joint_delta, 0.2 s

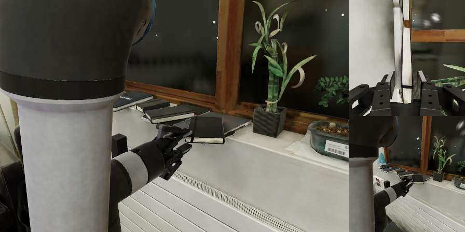R joints -227 -17 116 -278 -43 -90, 583 -157 20, 100 1 0, 0 -1 100, 30. Camera 189 -481 271, 70 63 -34, 66 -75 -2

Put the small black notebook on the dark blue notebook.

R512497489514488501499
